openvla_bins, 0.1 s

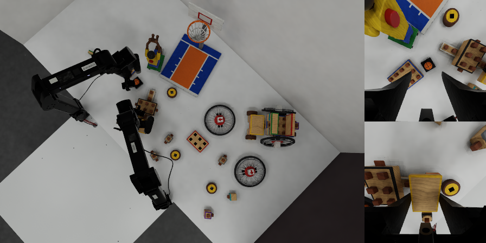R -221 15 1187, -2 9 100, -28 96 -10, 63. L -234 -215 1151, 23 6 97, 15 98 -9, 69. Camera 1233, 0 -11 -99

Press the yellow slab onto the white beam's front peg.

129 129 129 126 129 128 63 128 128 128 128 128 128 198
